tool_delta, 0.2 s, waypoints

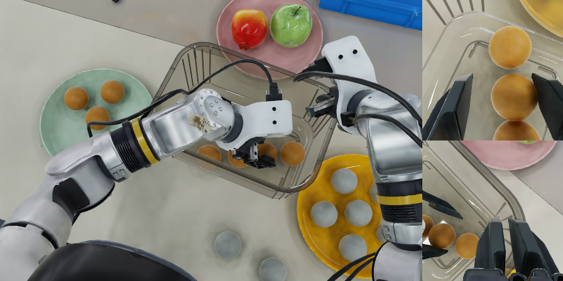R 165 577 290, -23 81 54, 92 1 38, 7. L 102 660 249, 67 74 0, -1 0 -100, 51. Camera 695, 0 93 37, 100 0 0

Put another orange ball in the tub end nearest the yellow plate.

R500500500500500500493 L506494455498501500501
